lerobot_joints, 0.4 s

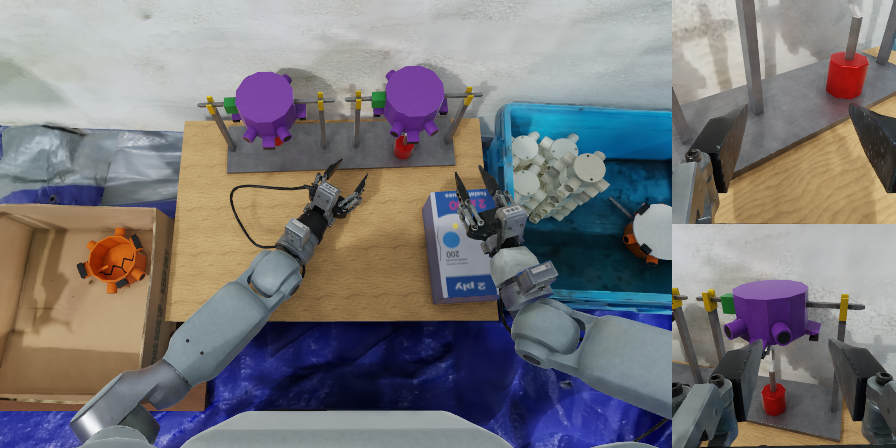R joints -13 13 -76 120 51 35 41, 465 -227 400, 95 28 -13, 28 -96 -1, 45. L joints 55 -67 16 -81 -24 -8 -7, 550 -23 229, 83 -52 -20, -53 -85 0, 65. Camera 143 1 1184, 28 1 -96, 0 -100 -2
{"right_j1.pos": -13.5, "right_j2.pos": 12.8, "right_j3.pos": -76.1, "right_j4.pos": 119.7, "right_j5.pos": 50.6, "right_j6.pos": 35.4, "right_j7.pos": 40.8, "right_grip.pos": 44, "left_j1.pos": 54.6, "left_j2.pos": -66.5, "left_j3.pos": 15.5, "left_j4.pos": -80.9, "left_j5.pos": -23.9, "left_j6.pos": -8.0, "left_j7.pos": -6.5, "left_grip.pos": 64}

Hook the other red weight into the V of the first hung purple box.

{"right_j1.pos": -13.5, "right_j2.pos": 12.8, "right_j3.pos": -76.1, "right_j4.pos": 119.7, "right_j5.pos": 50.6, "right_j6.pos": 35.4, "right_j7.pos": 40.8, "right_grip.pos": 45, "left_j1.pos": 47.5, "left_j2.pos": -70.7, "left_j3.pos": 18.1, "left_j4.pos": -70.1, "left_j5.pos": -23.1, "left_j6.pos": -11.5, "left_j7.pos": 6.6, "left_grip.pos": 64}
